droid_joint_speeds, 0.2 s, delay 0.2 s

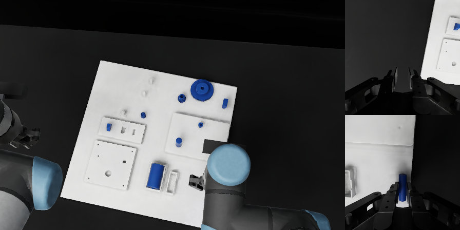R joints -182 -80 132 -142 -90 2, 417 -130 37, 0 1 -100, -8 -100 -1, 13. L joints -189 -89 118 -119 -90 -9, 470 311 165, 0 0 -100, 0 -100 0, 21. Camera 248 -43 1069, 32 2 -95, 8 -100 0

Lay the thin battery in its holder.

[0.34, 0.22, -0.22, 0.02, 0.00, 0.42, 1.00, 0.00, 0.00, 0.00, 0.00, 0.00, 0.00, 0.76]
